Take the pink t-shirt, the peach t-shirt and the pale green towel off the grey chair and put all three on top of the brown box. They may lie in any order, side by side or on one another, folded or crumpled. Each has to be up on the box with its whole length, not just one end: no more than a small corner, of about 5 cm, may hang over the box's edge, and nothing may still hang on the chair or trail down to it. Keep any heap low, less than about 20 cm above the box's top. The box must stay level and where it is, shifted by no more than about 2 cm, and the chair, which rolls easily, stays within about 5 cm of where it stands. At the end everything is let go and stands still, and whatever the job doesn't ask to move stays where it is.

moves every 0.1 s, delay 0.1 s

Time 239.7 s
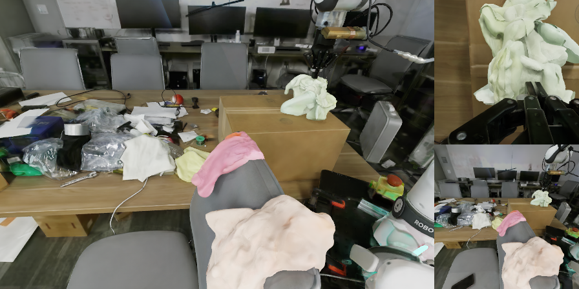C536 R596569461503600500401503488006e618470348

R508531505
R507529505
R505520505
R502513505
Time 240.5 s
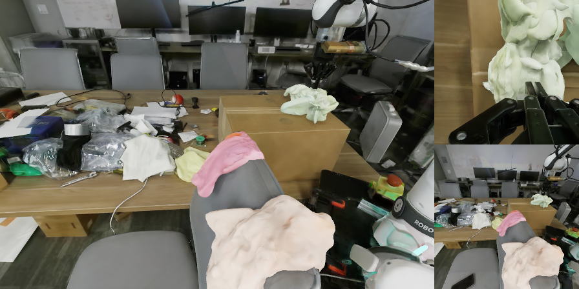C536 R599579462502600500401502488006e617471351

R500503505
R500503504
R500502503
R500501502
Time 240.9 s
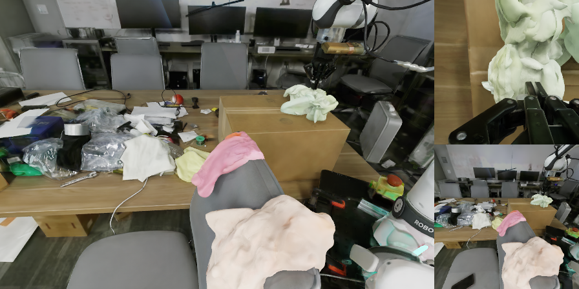C536 R599580462500600500401500489006e617471352

hold
R500498502
R500498501
R500498501
hold
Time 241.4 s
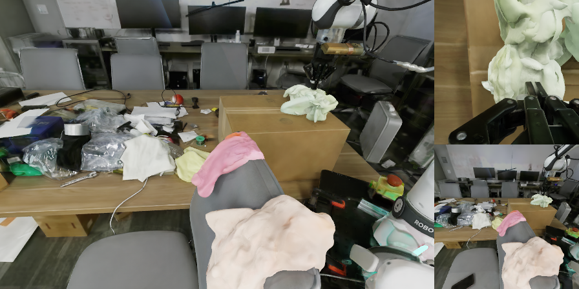C536 R599580463500600501401500490006e616471352

hold
hold
R500500499499500500540
R500499499499500500540
R500499499499500500540
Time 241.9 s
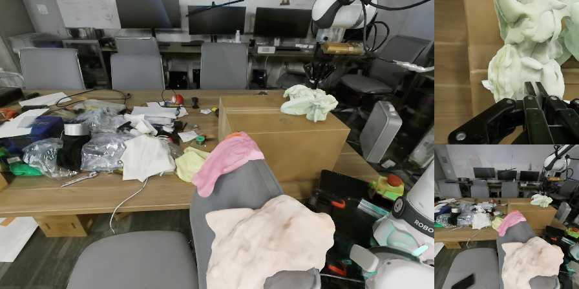C536 R599580463500600501401500489007e616471352

R500499499499500500533
R500490499499500500523
R500481498499500500514
R500463499
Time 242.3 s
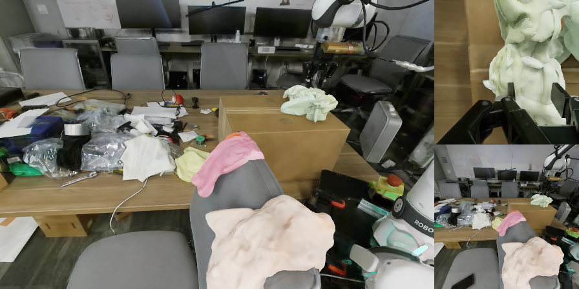C536 R599579463500600500401500489048e616471352

R500448498
R498436494
R497431489
R487436477501496498500
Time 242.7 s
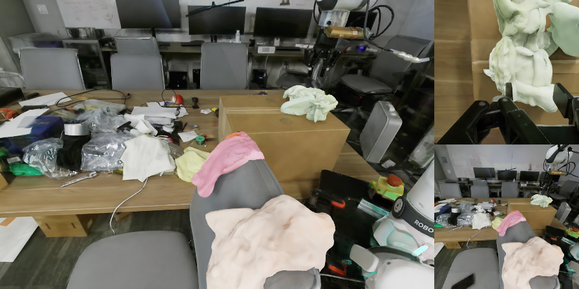C536 R598568464499600499401499489050e617471351

R477443466501492497500
R462461451501487497500
R452476441501483497500
R448490433502481497500
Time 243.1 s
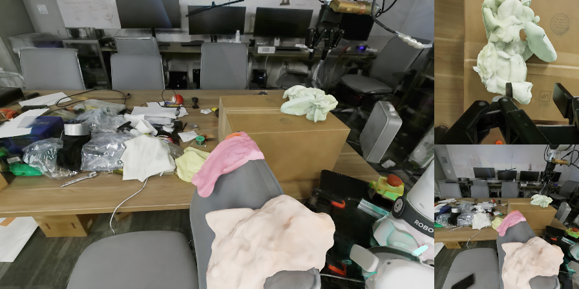C536 R589549456498600499402498478050e622469342

R447500429502480497500
R449503426502479497500
R451504426503479498500
R454503426503479498500
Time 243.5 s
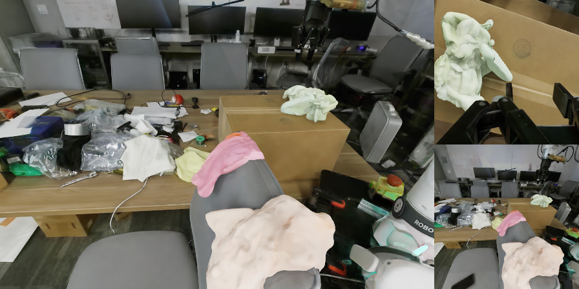C536 R572547440498600498408498460050e626468335

R456503426503479498500
R460503426504478498500
R463503425504478499500
R467503422504477499500
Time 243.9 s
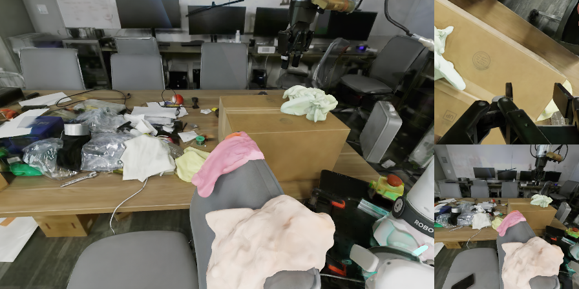C536 R553548416499600497421498438050e631468328

R470503421503477500500
R473503418503477500500
R476503417502478501500
R481503414502478501500
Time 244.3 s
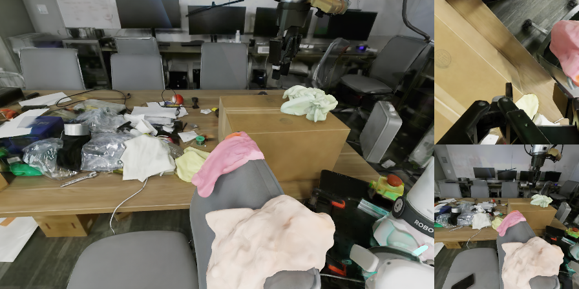C536 R542548396501600499436500423050e635468323

R485503413501478501500
R490503413501478501500
R493503413501479501500
R497503413502479501500
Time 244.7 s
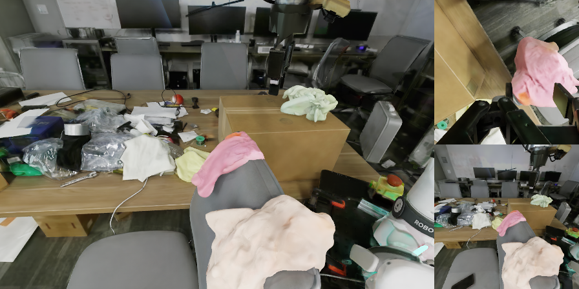C536 R532549367501600499459499409050e641470320

R500503414502479502500
R502503414502479502500
R502503416501480501500
R502504417501480501500
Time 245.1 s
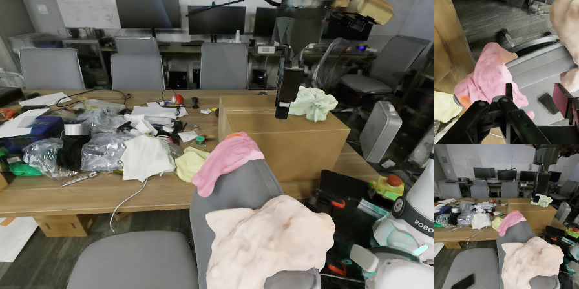C536 R529549339501600499481499402050e646471318

R501505418501480501500
R501515427502481501500
R499525435502482501500
R498540456501488502500
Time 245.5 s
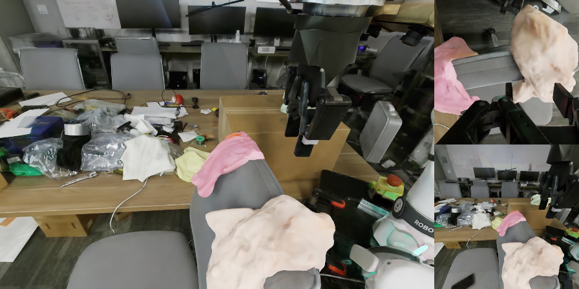C536 R529550314501600499502499400050e647471319

R497552473501494502500
R498550490
R499544498
R500528501
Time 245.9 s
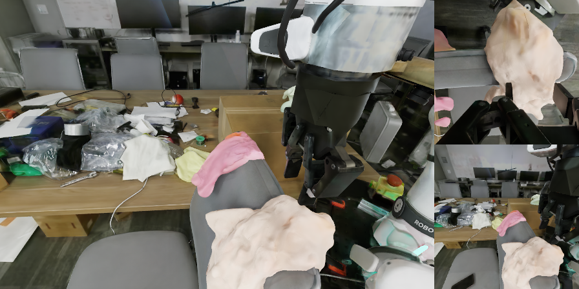C536 R528560304501600500510500401050e644470319

R500515501
R500507500
R501503500501500503500
R501503500501500503500
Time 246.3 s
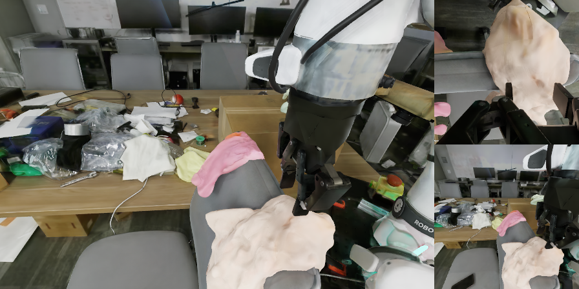C536 R528567304502600499510499401050e641470319

R501503500
R502503500
R503502501
R503500501
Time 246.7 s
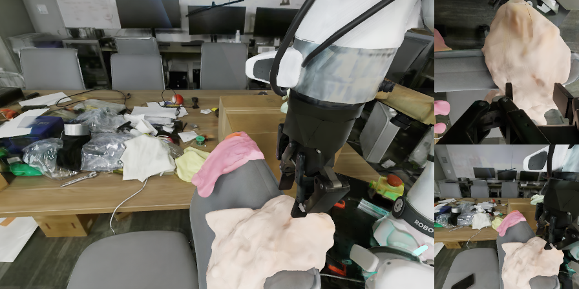C536 R527567304501600500511500401050e642470319

R502499501
R501499501
hold
hold
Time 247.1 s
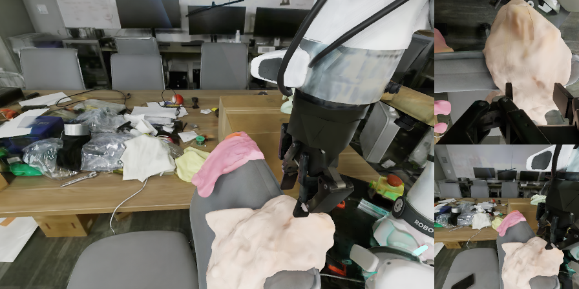C536 R528567304499600500511500401050e643470319

hold
R500503499
R500506499
R500508498
R501510498
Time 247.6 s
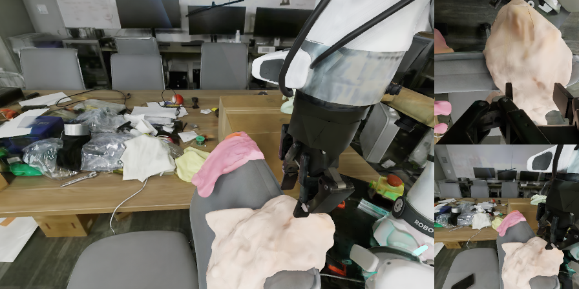C536 R528568304499600500511500401050e644470319

R501510498
R500510497
R500510497
R500511496
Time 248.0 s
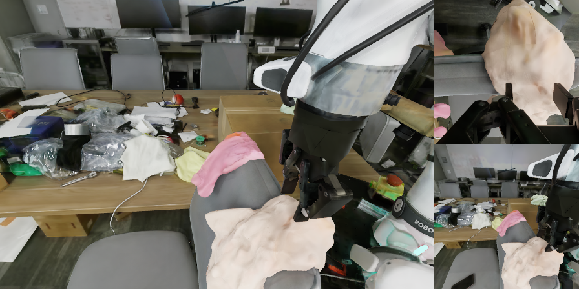C536 R529570304499600501511501401050e644470319

R500511496
R499511496
R499512497
R498511497
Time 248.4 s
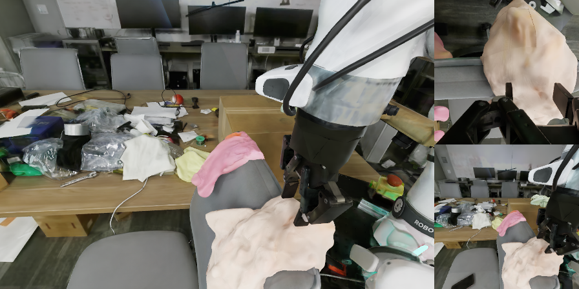C536 R530573304498600501511501401050e644470319

R498512497
R498512496
R498512496
R498512496
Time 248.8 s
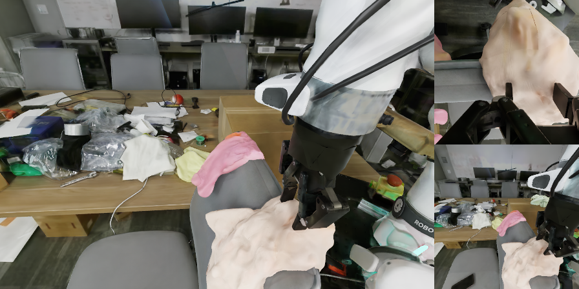C536 R530575304498600501511501401050e643470319

R498512496
R498511497
R498512497
R498512497
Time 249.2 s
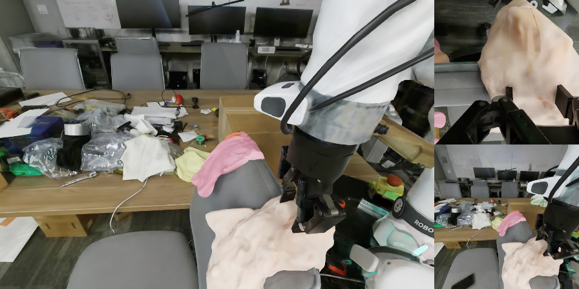C536 R530578304498600501511501401050e642470319

R498512496
R500500500500500500500
R500500500
hold
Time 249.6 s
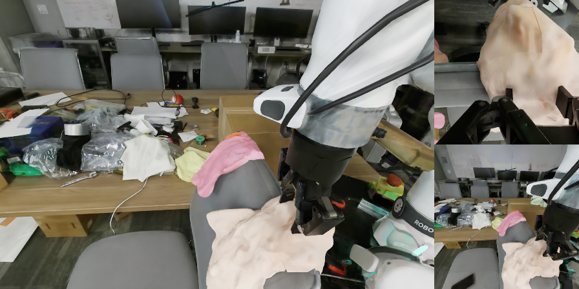C536 R530579304498600501511501401050e641470319

hold
hold
R500504500500500500460
R500507500500500500460
R500507501500500500460
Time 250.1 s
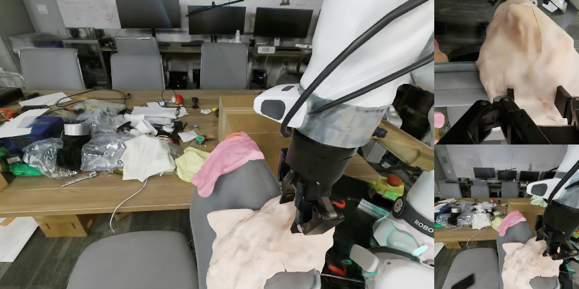C536 R530579304498600501511501401048e641470319

R501508502500500499463
R502508504501500499473
R502508505501501499483
R502499505501501498493
